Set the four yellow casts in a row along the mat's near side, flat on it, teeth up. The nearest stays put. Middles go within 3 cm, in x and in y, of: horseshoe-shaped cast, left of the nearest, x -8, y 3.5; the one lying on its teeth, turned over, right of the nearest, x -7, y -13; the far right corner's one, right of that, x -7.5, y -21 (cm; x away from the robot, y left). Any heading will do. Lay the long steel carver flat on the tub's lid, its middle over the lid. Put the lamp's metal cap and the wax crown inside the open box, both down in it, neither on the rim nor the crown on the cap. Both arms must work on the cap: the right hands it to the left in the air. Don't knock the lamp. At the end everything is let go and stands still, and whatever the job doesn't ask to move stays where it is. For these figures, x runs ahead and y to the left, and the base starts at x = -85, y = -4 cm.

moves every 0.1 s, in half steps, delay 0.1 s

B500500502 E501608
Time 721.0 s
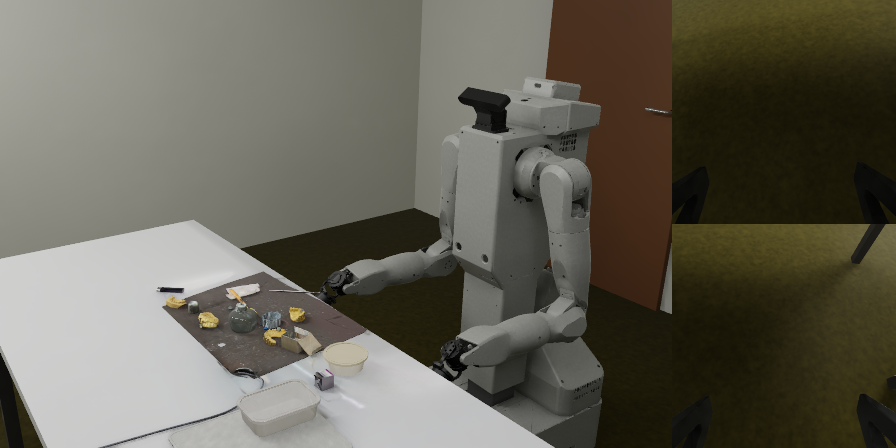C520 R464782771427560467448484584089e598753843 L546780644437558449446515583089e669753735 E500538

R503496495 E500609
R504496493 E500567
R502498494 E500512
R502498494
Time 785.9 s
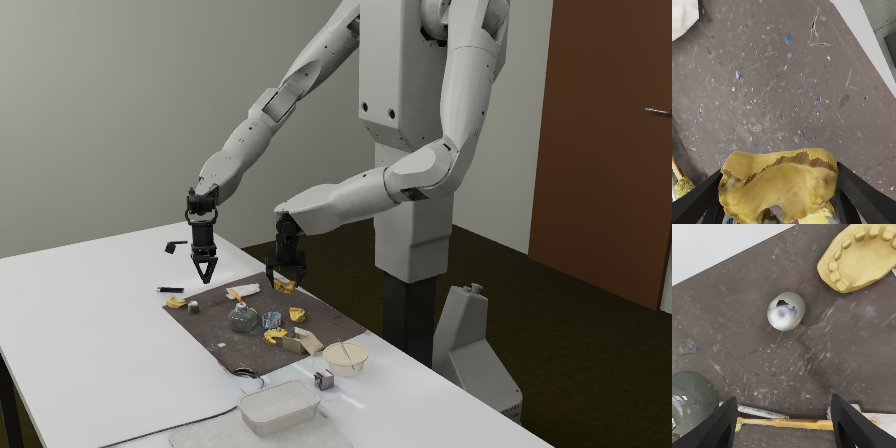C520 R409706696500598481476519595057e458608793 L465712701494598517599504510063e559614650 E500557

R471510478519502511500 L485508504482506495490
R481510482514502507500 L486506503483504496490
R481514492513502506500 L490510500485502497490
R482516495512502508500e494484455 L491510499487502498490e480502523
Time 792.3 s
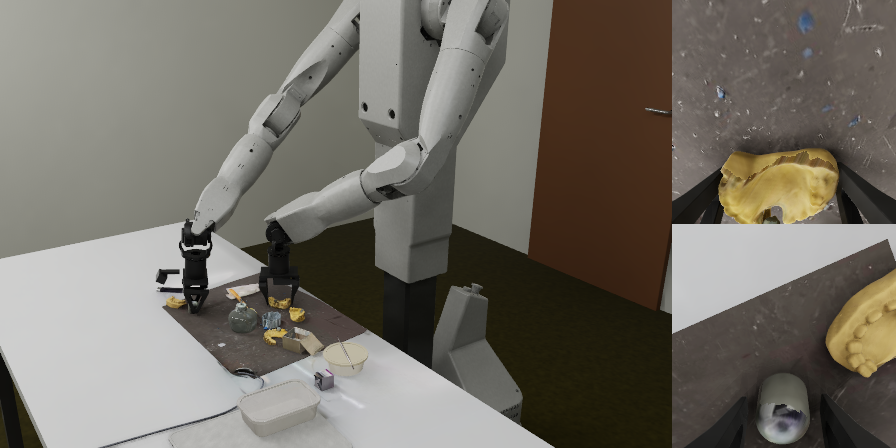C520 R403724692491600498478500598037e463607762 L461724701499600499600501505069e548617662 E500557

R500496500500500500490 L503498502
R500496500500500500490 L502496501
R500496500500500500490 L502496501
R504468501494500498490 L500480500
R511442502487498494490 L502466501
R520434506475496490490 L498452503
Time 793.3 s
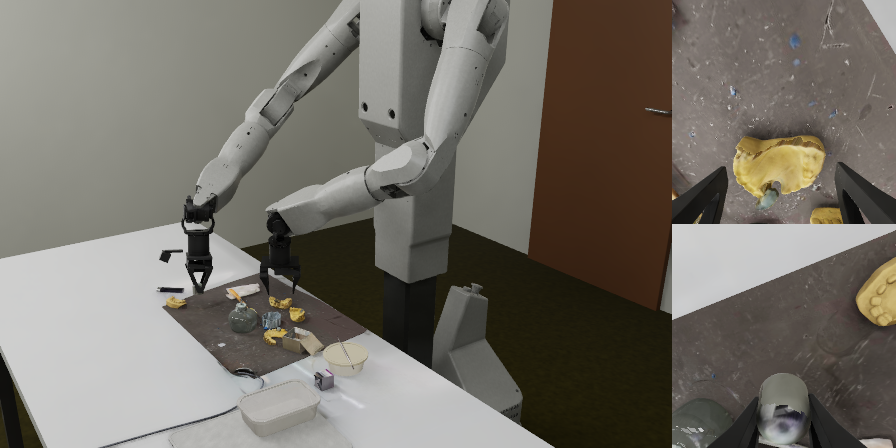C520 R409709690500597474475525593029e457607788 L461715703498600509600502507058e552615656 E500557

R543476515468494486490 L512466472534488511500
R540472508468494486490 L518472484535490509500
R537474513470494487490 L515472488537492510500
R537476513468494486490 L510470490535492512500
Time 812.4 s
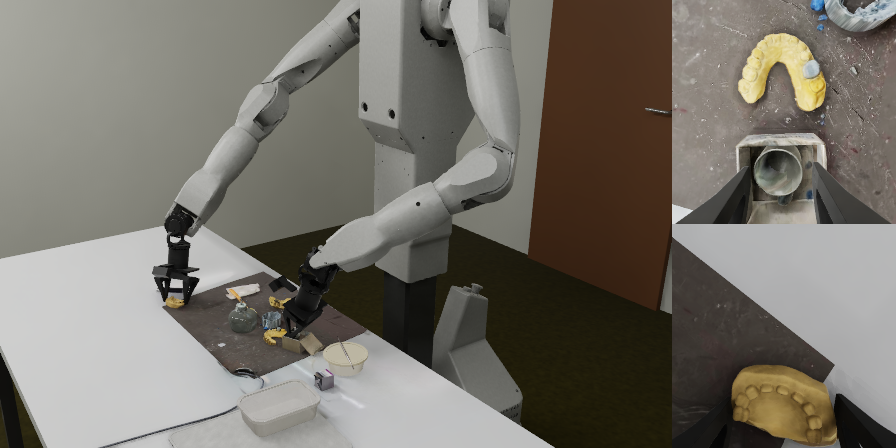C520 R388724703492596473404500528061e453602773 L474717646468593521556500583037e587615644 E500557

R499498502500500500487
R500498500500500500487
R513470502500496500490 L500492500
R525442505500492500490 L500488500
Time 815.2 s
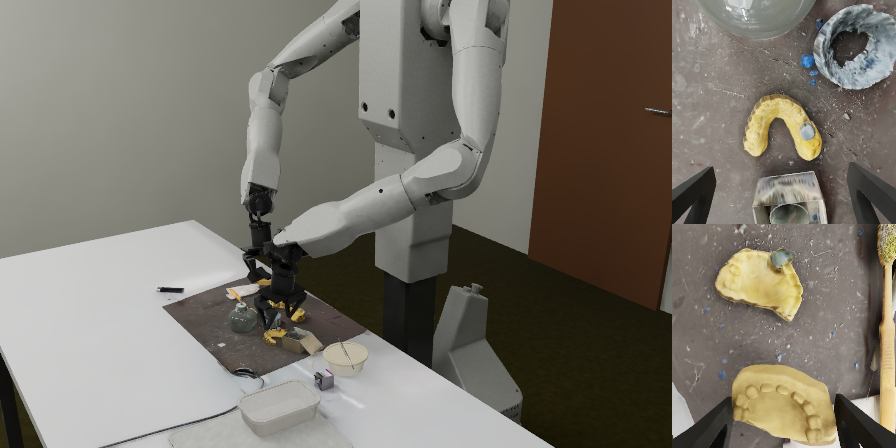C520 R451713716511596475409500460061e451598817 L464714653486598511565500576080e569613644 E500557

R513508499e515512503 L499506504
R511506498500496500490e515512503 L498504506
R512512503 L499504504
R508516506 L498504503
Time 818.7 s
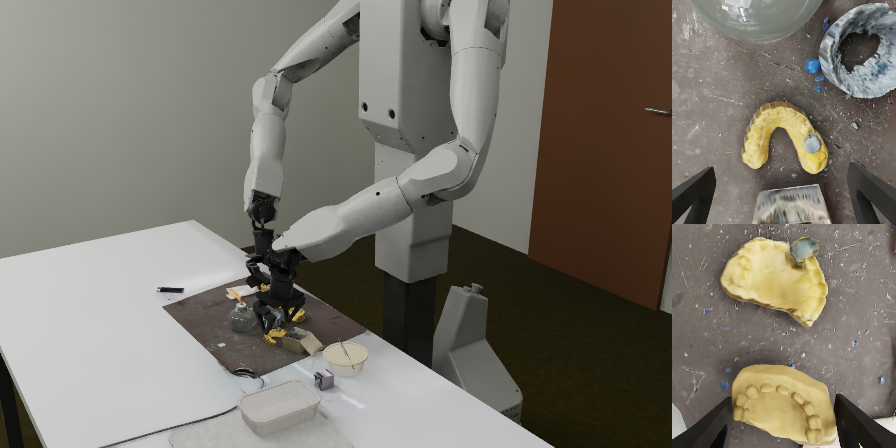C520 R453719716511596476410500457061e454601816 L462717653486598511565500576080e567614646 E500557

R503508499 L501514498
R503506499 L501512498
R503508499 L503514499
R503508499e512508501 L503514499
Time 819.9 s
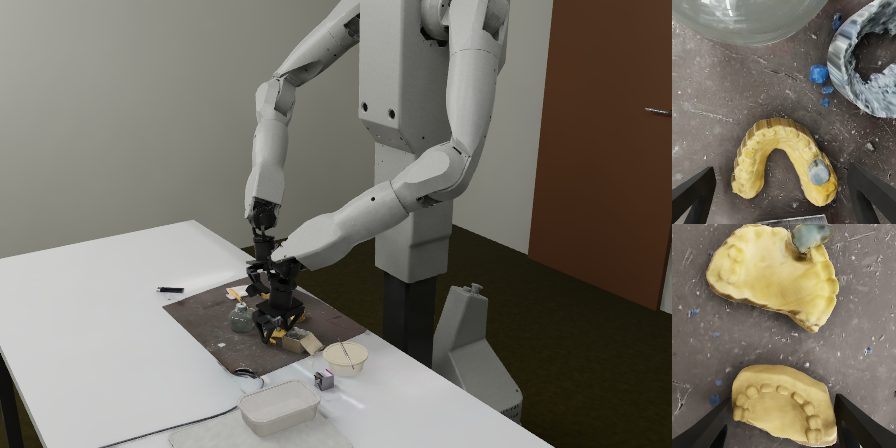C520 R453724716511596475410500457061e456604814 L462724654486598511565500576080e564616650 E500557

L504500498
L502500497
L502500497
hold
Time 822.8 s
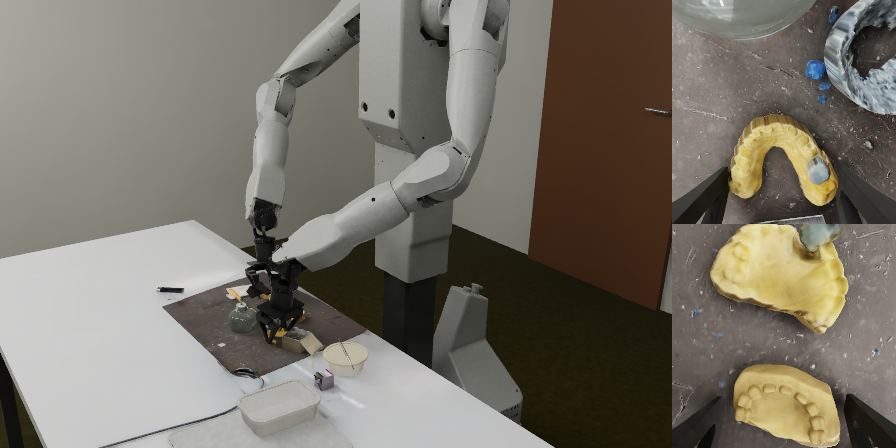C520 R454725716511596476410500457074e457604814 L463724654486598512565500576063e565616650 E500557

R498496499
R498482499 L501478498
R498470499 L503458499
R498462499 L507432504
R495462504 L511422505
R489472502 L509444504
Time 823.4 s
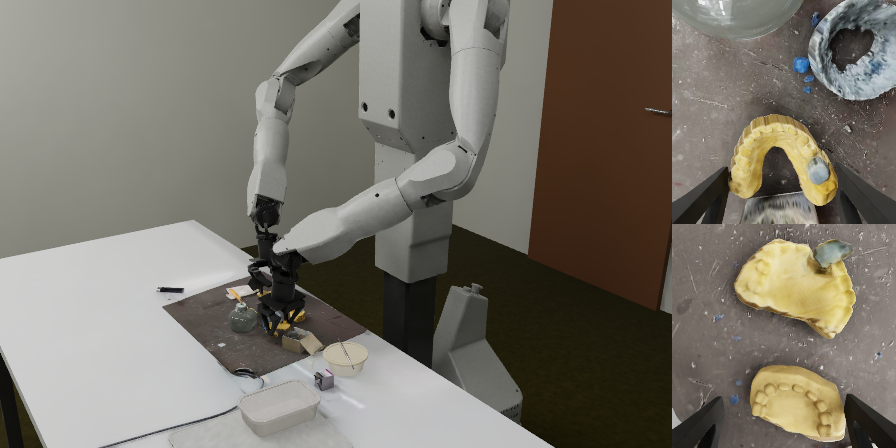C520 R455720716512596475410500456074e456603817 L464715655487599511565500576063e569614645 E500557

R492464509 L533450512499504502490
R498454518 L560442526
R498446528 L576458537502506501490
R490450532 L584488533
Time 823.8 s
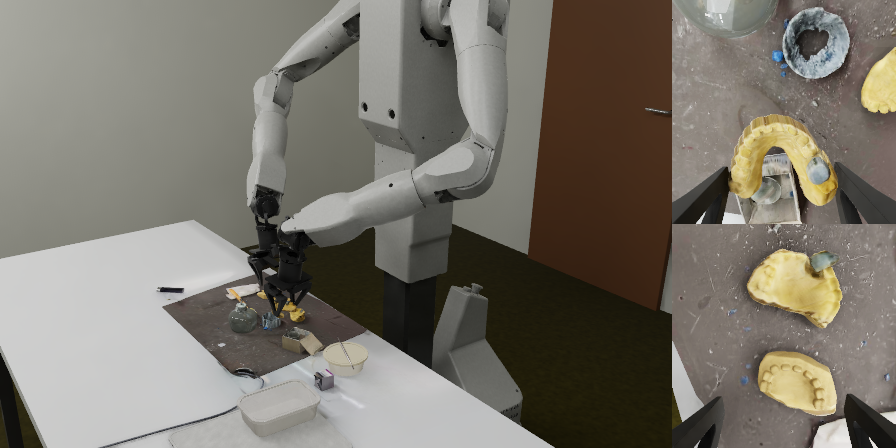C520 R456713718512596475410500456074e454599821 L472705658486598511567501574063e579612640 E500557

R490456532 L573500528500504500490
R493460532 L561510532
R496462527 L545518526
R497466522 L536520522502504501490
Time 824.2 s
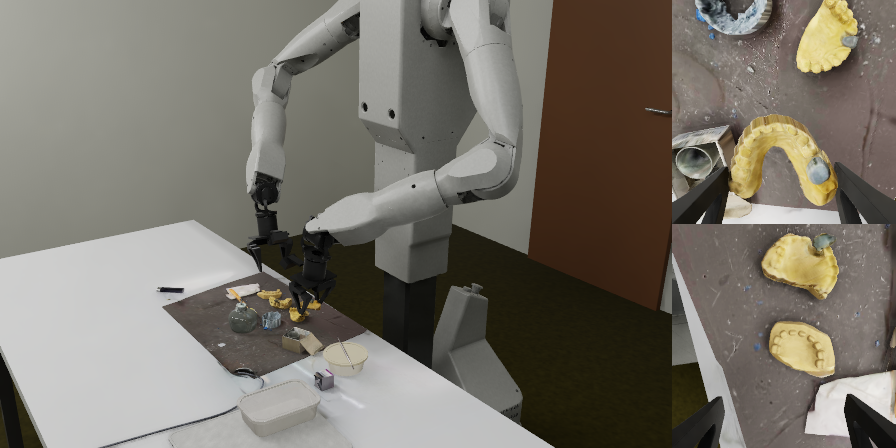C520 R455706724512596475410500456074e452595828 L485710662488599511568500574063e590612639 E500557

R495478514 L519508518
R495482514 L508508510e510508517
R498482513 L501510506e507510519
R499480512 L500514507
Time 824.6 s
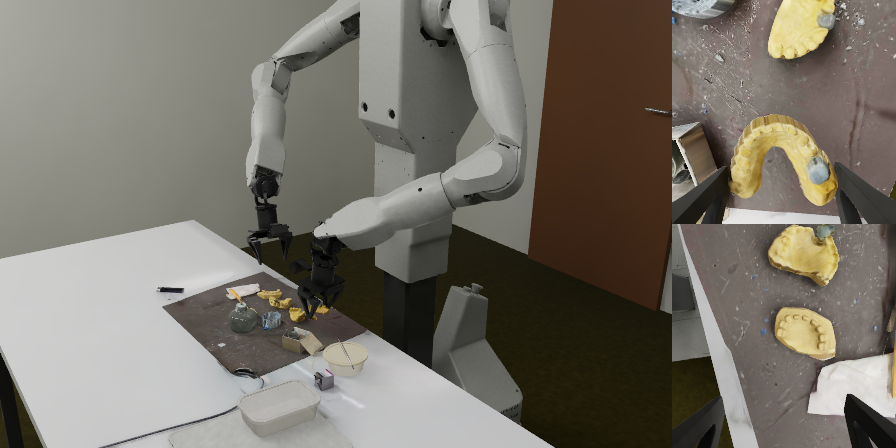C520 R455702726512596475410500456074e452592832 L487712662486598511569502573063e592613641 E500557

R495484511 L507520514
R493486510 L509516511
R496486509 L504512505
R497486508 L498510503
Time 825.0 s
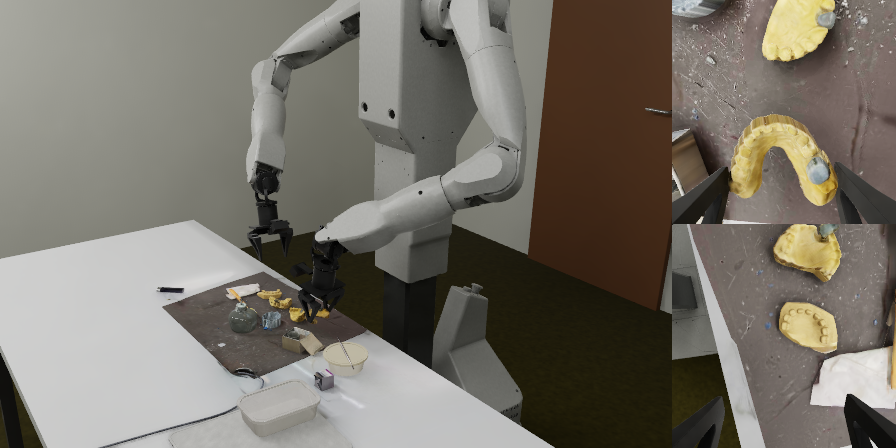C520 R455701728512596475410500456074e451591833 L489716664487598512569500572063e593614643 E500557

R496486509 L496512502
R497486508 L498510503
R497490505 L498504503
R496492502
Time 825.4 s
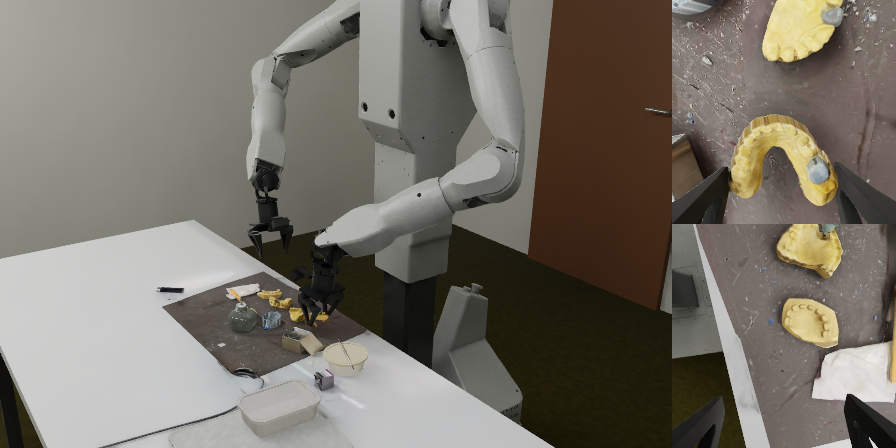C520 R455699729512596475410500456074e451590835 L489718664487598512569501572063e592615644 E500557

R497494501
R497494501
R497494501
R497494501
R497494501
R497496501
hold
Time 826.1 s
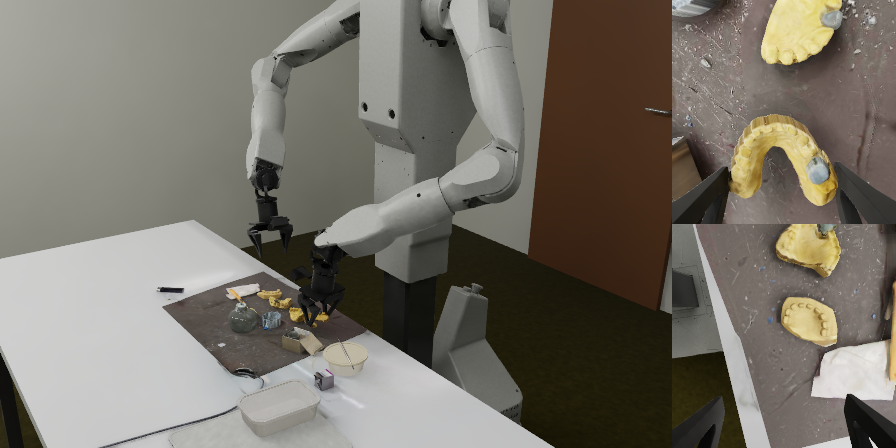C520 R455699729512596475410500457074e451589835 L488718665487598512569501572063e592615644 E500557

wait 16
L502502501
L502508501
L502508501
L502508501
L500508500
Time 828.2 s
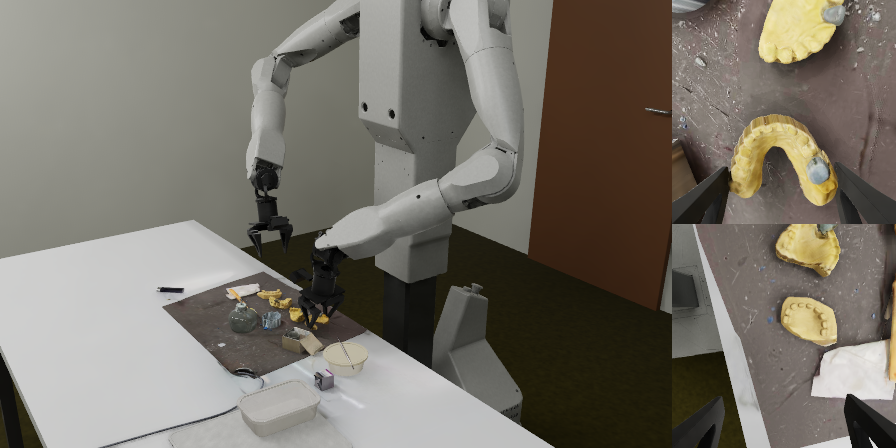C520 R455699729512596475410500457074e451589835 L489720665487598512569500572063e591616645 E500557

L502506501
L502508501
L501510503
L499508502
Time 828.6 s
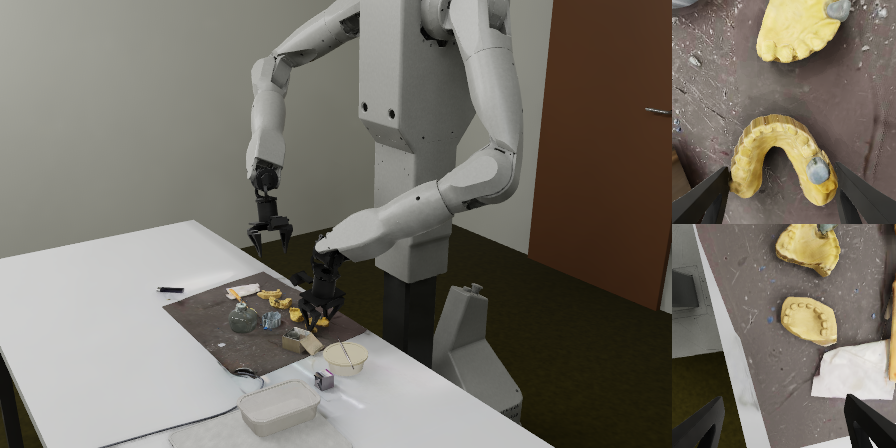C520 R455699729512596475410500457074e451589835 L489722664487598512569501573063e591616646 E500557

L499508502
L499510502
L502506501
hold
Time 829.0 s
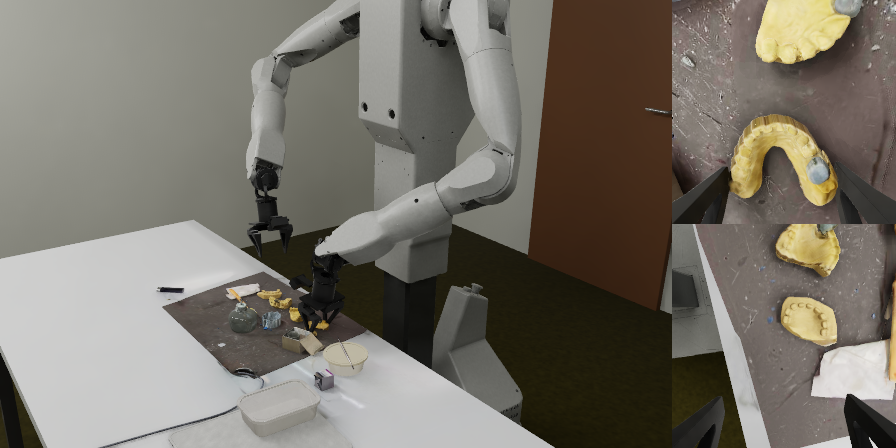C520 R455699729512596475410500457074e451589835 L489724664487598512569500573063e590617647 E500557

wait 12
L500500500
hold
hold
hold
L500500500500500500514
L500500500500500500514
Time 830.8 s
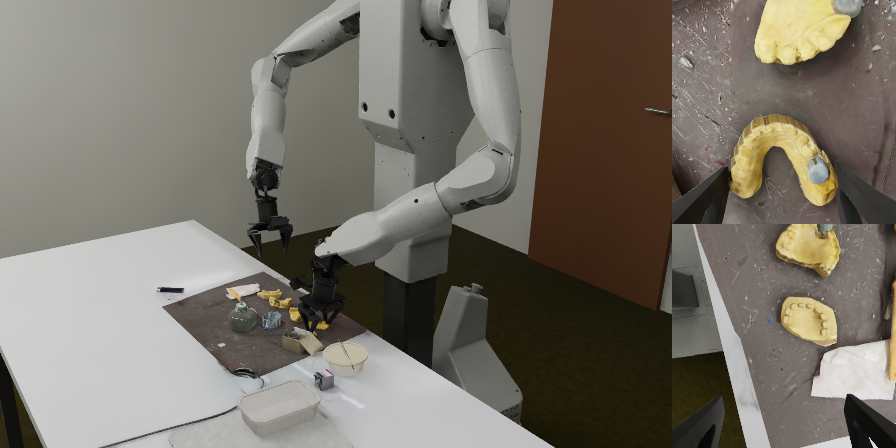C520 R455699729512596475410500457074e451589835 L488724664486598512569501572064e590617647 E500557

L500498500500500500512
L498494499
L498494496
L498494496
L499494497
L499480497
L498464499
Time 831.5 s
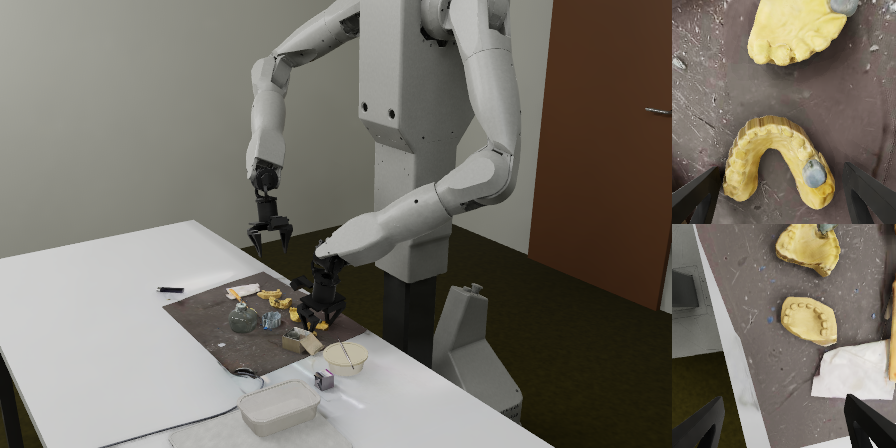C520 R455699729512596475410500457074e451589835 L489725665487598512569501572074e590617647 E500557

L497452501
L496450499
L502442494497514498515
L506434487493526496515
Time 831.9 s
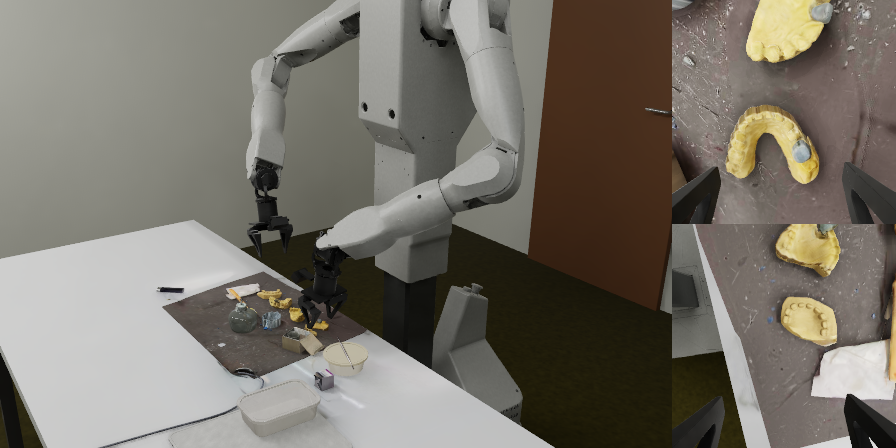C520 R455699729512596475410500457074e451589835 L491718666489599513571499570080e592614642 E500557

L502424475488534497509
L498422467487534498500
L499424466487534498500
L503430471488536497500
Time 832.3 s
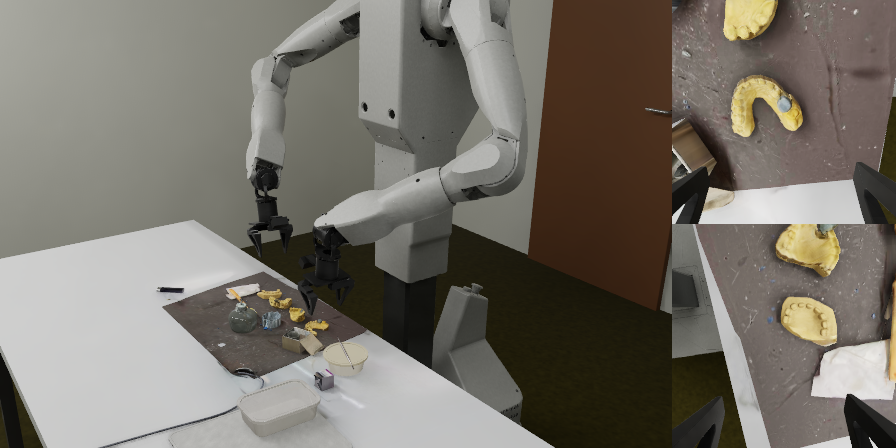C520 R455699729512596475410500457074e451589835 L494706662496600507586500551088e591606633 E500557

L505434475489532498500e498460460
L503436478491528499500e502464468
L500448483493518500500
L510462492497514498500
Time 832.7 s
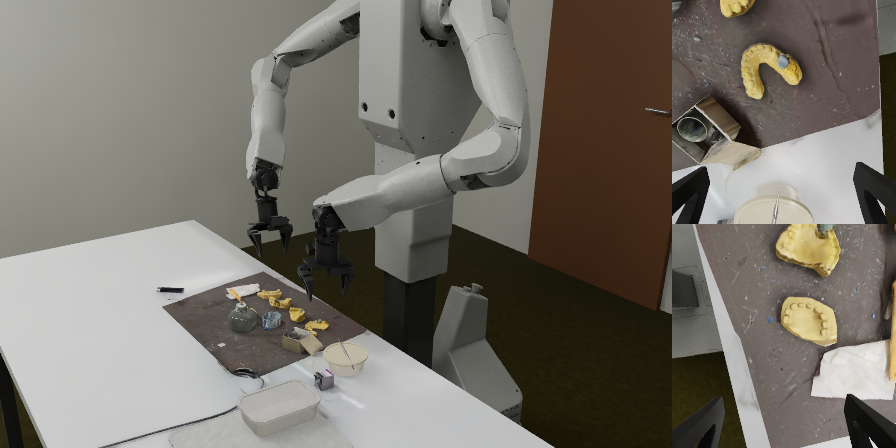C520 R455699729512596475410500457074e451589835 L496697658501600500594499534088e590600626 E500557

L499472494499508502500
L500484500
L497490501
L498492503
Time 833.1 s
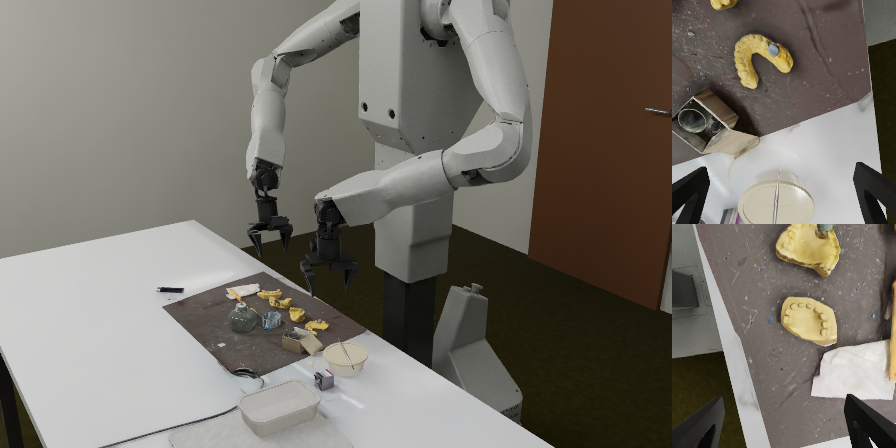C520 R455699729512596475410500457074e451589835 L496695657501600500595500532088e591598624 E500557

L497490505
L498492503
L499494502
L500496500
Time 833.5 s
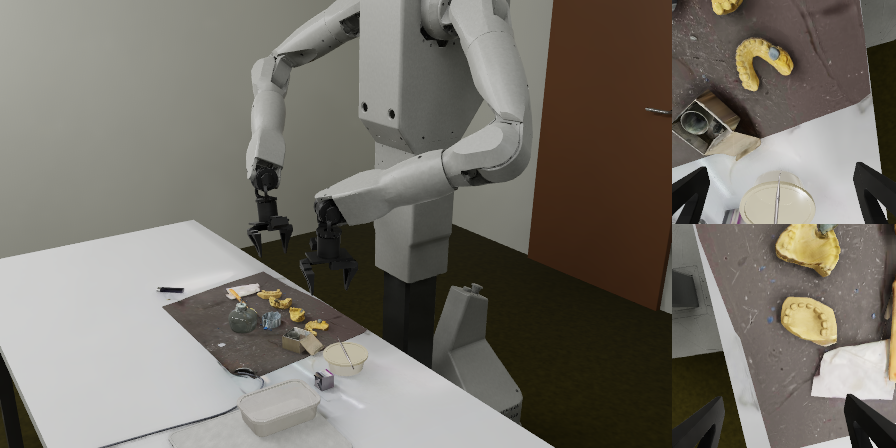C520 R455699729512596475410500457074e451589835 L496694658500600500595500531088e591598624 E500557

L501496498
L500496500
hold
hold
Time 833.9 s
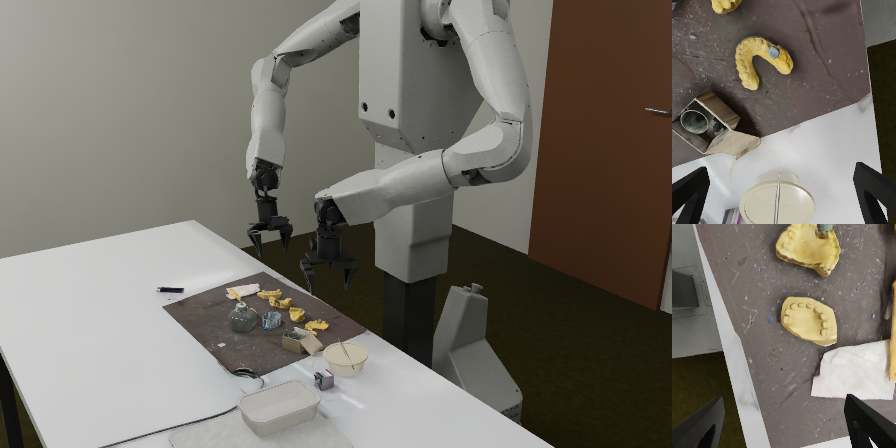C520 R455699729512596475410500457074e451589835 L496694657500600500595500531088e591598624 E500557

hold
hold
hold
hold
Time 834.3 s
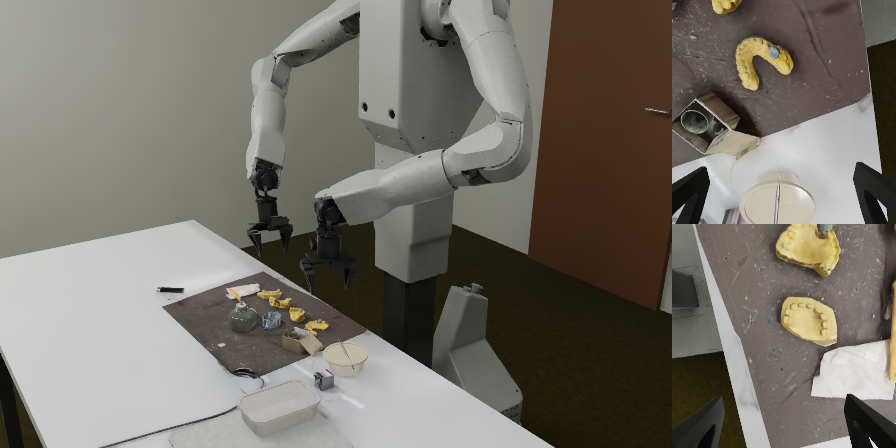C520 R455699729512596475410500457074e451589835 L496694657500600500595500531088e591598624 E500557

hold
hold
hold
hold
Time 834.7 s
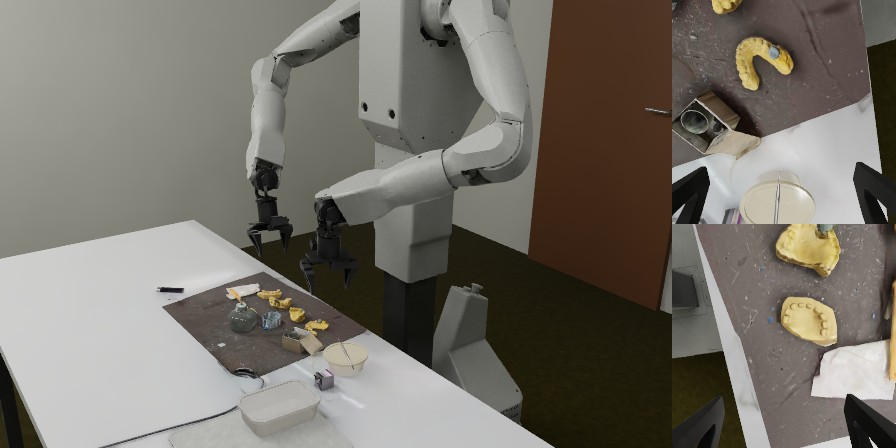C520 R455699729512596475410500457074e451589835 L496694657500600500595500531088e591598624 E500557

hold
hold
hold
hold
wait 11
done
